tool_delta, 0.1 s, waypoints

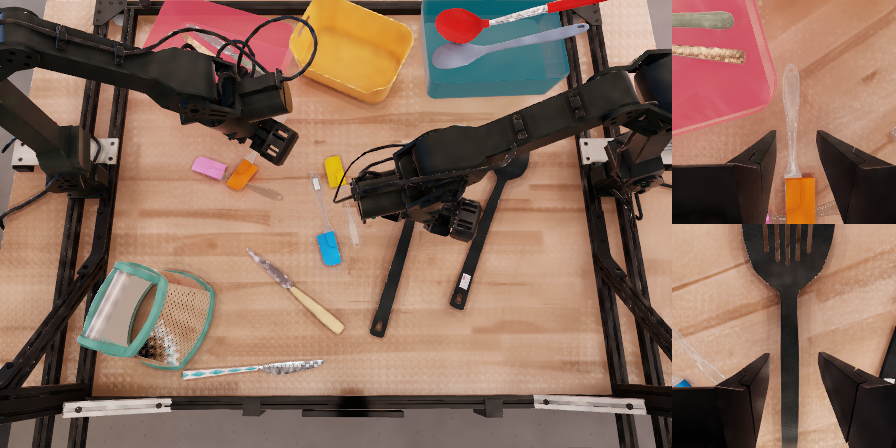R 129 775 219, 2 100 0, 95 -2 -30, 35. L -135 776 383, 18 94 28, 83 1 -55, 29. Camera 831, 0 96 27, 100 0 0

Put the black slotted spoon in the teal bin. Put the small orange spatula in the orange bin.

R502497540500500501496 L486500539500500498496
